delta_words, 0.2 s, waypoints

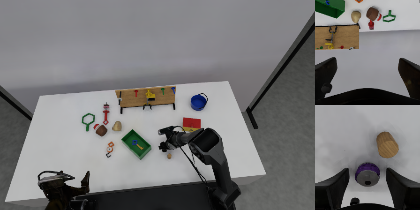R 51 1019 399, -6 97 24, -95 1 -30, 63. L -342 739 173, 1 50 86, -100 -1 2, 99. Camera 1042, -2 83 56, 100 2 0

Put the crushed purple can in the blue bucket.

R left 2 up 1 away 2 tipaway 1 tipleft 1 open 1 L right 0 tipaway 0
